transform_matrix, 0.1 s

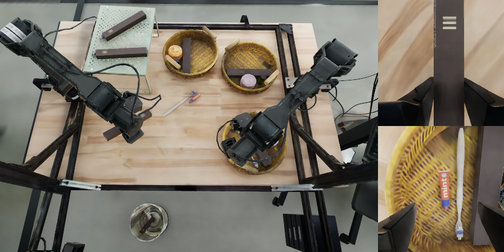R -227 -209 85, 9 1 -100, 38 -93 3, 62. L -155 207 94, 9 -8 -99, -79 -62 -2, 27. Camera -438 -11 854, 34 0 -94, 0 -100 0
right matrix: 0.921 0.379 0.095 -0.227 0.380 -0.925 0.006 -0.209 0.090 0.031 -0.995 0.085; gripper: 0.062
left matrix: 0.611 -0.786 0.093 -0.155 -0.782 -0.618 -0.082 0.207 0.122 -0.023 -0.992 0.094; gripper: 0.027

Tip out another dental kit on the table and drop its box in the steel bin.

left matrix: 0.610 -0.786 0.102 -0.156 -0.780 -0.618 -0.095 0.210 0.138 -0.022 -0.990 0.096; gripper: 0.022
